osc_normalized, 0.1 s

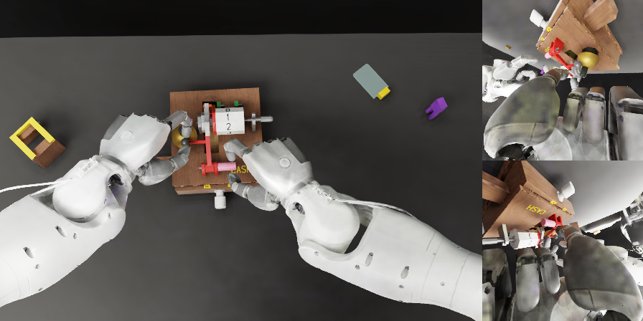R 465 -13 107, 26 50 -83, -96 6 -27, 20, tips -48 -77 194, -43 -103 192, -23 -75 100, -5 -78 94, 15 -85 83. L 514 58 125, 14 -53 -84, 97 -7 21, 12, tips -38 86 192, -37 105 191, -17 77 102, 2 78 96, 21 80 84. Camera 260 -6 1026, 23 -3 -97, -11 -99 0

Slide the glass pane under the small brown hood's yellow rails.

[0.000, 0.000, 0.000, 0.000, 0.000, 0.000, 0.52, 0.000, 0.000, 0.000, 0.000, 0.000, 0.000, 0.000, 0.000, 0.000, 0.000, 0.000, 0.000, 0.000, 0.000, 0.000, 0.000, 0.000, 0.000, -0.004, 0.002, -0.001, 0.66, 0.000, 0.000, 0.000, 0.000, 0.000, 0.000, 0.000, 0.000, 0.000, 0.000, 0.000, 0.000, 0.000, 0.000, 0.000]
